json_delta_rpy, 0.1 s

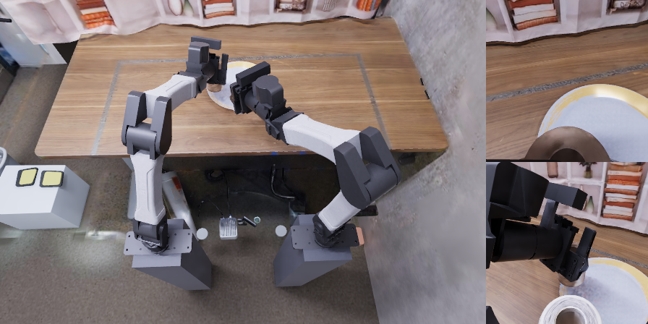R 404 -5 176, 83 50 -25, 51 -86 0, 48. L 577 82 102, 85 -24 -47, -27 -96 -1, 68. Camera -200 0 852, 48 -1 -88, -3 -100 0

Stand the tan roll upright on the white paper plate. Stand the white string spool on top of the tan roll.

{"right": {"position": {"x": 0.7, "y": -8.5, "z": 3.6}, "rotation": {"roll": 0.0, "pitch": 0.1, "yaw": -0.9}, "grip": 0.07}, "left": {"position": {"x": 4.5, "y": -11.9, "z": 1.3}, "rotation": {"roll": 0.0, "pitch": 0.0, "yaw": -1.0}, "grip": 0.37}}
